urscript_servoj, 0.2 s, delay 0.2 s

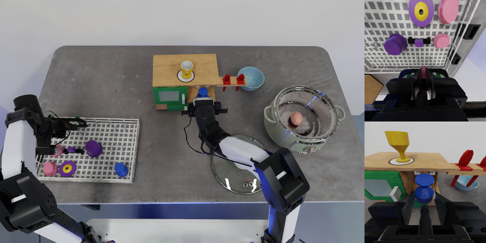R joints 34 112 67 25 29 11, 499 -77 129, 94 4 -35, 4 -100 0, 44. L joints 24 100 81 -52 9 -156, 371 438 115, 32 0 -95, 2 100 0, 9. Camera -4 8 915, 46 -1 -89, 0 -100 1
servoj([0.5935, 1.9548, 1.1635, 0.4341, 0.5073, 0.1919]) # right
rq_move(130) # right
servoj([0.4128, 1.7387, 1.4055, -0.9053, 0.1535, -2.7295]) # left
rq_move(229) # left

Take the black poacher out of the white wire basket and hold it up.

servoj([0.5783, 1.9883, 1.2132, 0.4222, 0.4924, 0.1846]) # right
rq_move(255) # right
servoj([0.4128, 1.7387, 1.4055, -0.9041, 0.1537, -2.7295]) # left
rq_move(255) # left
